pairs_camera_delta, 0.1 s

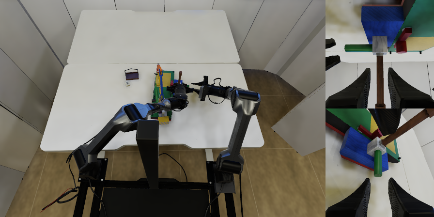R 183 -130 1122, -78 -24 58, 8 -96 -28, 24. L 96 -135 1076, 5 -47 88, -100 -8 2, 23. Camera 968, 2 -50 -87

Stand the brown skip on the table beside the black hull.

R: position x=+1 y=+1 z=+0 rotation rx=+0.0 ry=-0.1 rz=-0.4 grip=+1 | L: position x=-1 y=-1 z=-3 rotation rx=+0.3 ry=+0.0 rz=-0.4 grip=-1
